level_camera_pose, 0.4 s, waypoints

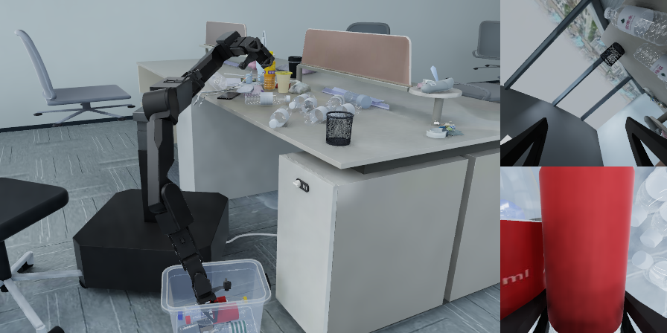R -140 1090 1350, 31 93 -19, 29 -28 -91, 58. L 59 200 1873, 27 17 -95, 61 73 30, 81. Camera 1184, 0 34 94, 100 0 0
R465772588531593481529472409058 L515550718527517405561573530081

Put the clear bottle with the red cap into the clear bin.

R466776587531593481529472409047 L515548720528516405561573530083
